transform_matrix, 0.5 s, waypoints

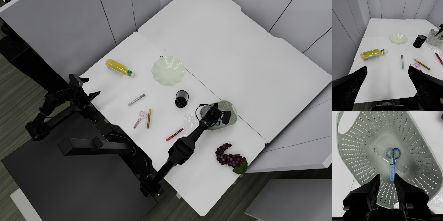R 543 -239 96, 28 4 -96, -82 -51 -26, 34. L 100 308 250, 85 -2 -53, 0 -100 3, 100. Camera 77 -315 1392, 20 21 -96, 75 -66 1
right matrix: 0.498 -0.820 0.283 0.543 -0.859 -0.510 0.035 -0.239 0.115 -0.261 -0.958 0.096; gripper: 0.034
left matrix: 0.534 -0.002 0.845 0.100 0.028 -0.999 -0.020 0.308 0.845 0.034 -0.534 0.250; gripper: 0.100

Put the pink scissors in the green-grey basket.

right matrix: 0.758 -0.606 0.240 0.440 -0.638 -0.765 0.083 -0.137 0.133 -0.216 -0.967 0.165; gripper: 0.035
left matrix: 0.534 -0.003 0.846 0.100 0.028 -0.999 -0.021 0.308 0.845 0.035 -0.533 0.250
